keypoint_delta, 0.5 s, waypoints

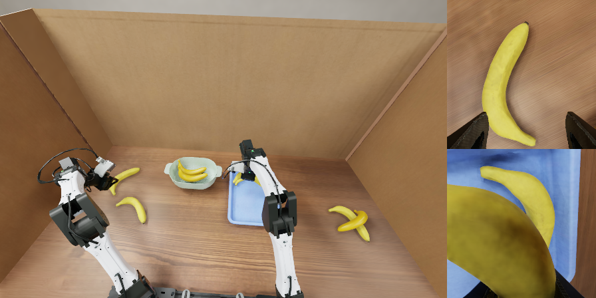R 144 781 560, 8 95 31, 23 -32 92, 33. L -544 772 525, 21 76 61, 87 14 -48, 58. Camera 901, 1 72 69, 100 -2 0

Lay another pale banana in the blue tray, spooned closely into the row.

R496525508545485527527505466 L467537509474509504477507487
